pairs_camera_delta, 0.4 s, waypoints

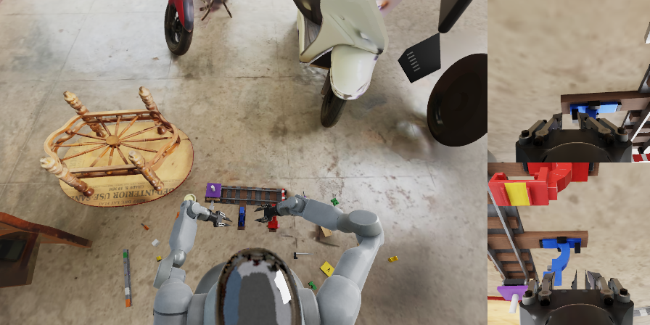R 66 298 1404, -66 31 68, -6 88 -47, 50. L -79 357 1469, 67 40 63, 10 -89 45, 23. Camera 1541, -1 -47 -88

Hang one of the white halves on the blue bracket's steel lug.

R: position x=+0 y=+0 z=+0 rotation rx=-0.1 ry=+0.0 rz=+0.0 grip=+1 | L: position x=-153 y=+40 z=-23 rotation rx=+8.2 ry=-12.2 rz=+19.5 grip=+28
